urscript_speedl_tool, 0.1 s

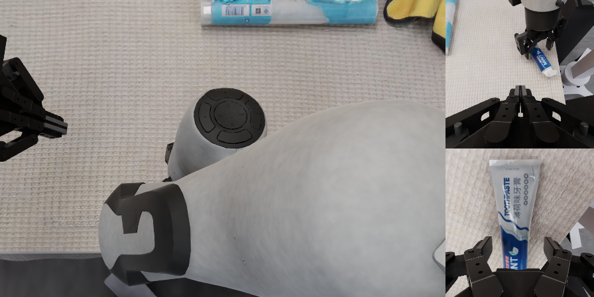R -53 815 139, -18 98 -8, 42 0 -91, 66. L -213 648 205, 53 85 -2, -4 1 -100, 1. Camera 851, 0 96 26, 100 0 0

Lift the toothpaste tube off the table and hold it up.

speedl(in_tool([0.001, -0.002, 0.005, 0.00, 0.00, 0.00]), a=5) # right
rq_move(57) # right
speedl(in_tool([0.000, 0.000, 0.000, 0.00, 0.00, 0.00]), a=5) # left
rq_move(255) # left
